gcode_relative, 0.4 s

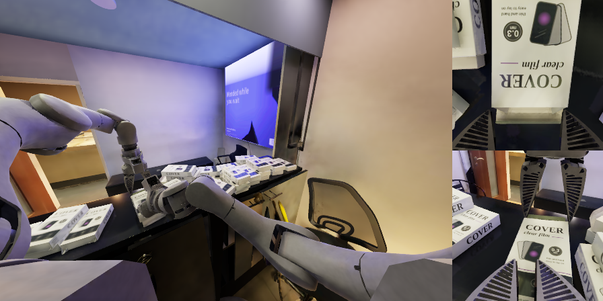R 222 391 83, 50 71 -50, 82 -58 0, 22. L 348 490 76, 9 7 -99, -72 69 -2, 83. Base. Camera -237 24 481, 95 1 -31, 0 -100 -1

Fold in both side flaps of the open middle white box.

T1 G91 G1 X0.2 Y-0.1 Z0.0 A0.0 B0.0 C0.0 S21.2
T2 G91 G1 X-3.8 Y-0.6 Z-5.0 A0.5 B-0.2 C0.4 S84.4
